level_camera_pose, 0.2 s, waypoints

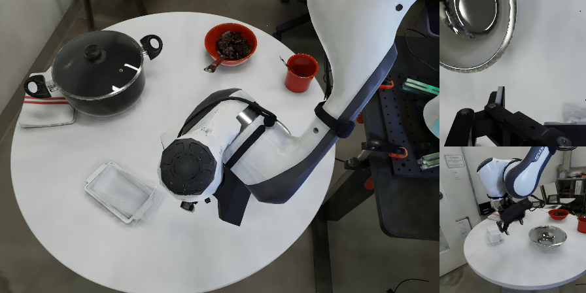R -34 687 279, 2 94 34, -36 32 -88, 89. Camera 814, 1 89 46, 100 -1 0
R491672320502594534464532412089

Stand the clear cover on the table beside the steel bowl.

R469675318485597519460511409089
